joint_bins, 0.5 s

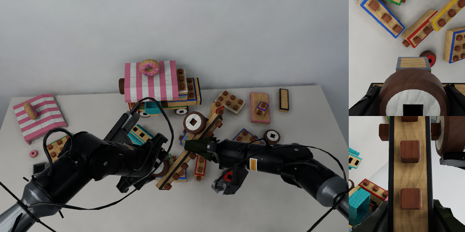R joints 17 79 -42 -86 -47 -51, 285 -42 233, 37 87 -33, -25 44 86, 31. L joints -39 80 -70 -13 55 -75, 246 43 227, 25 -44 -87, 58 -65 49, 51. Camera 14 15 800, 54 -3 -84, -5 -100 0

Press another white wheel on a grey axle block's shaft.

128 131 127 127 129 127 0 126 128 129 131 124 129 27
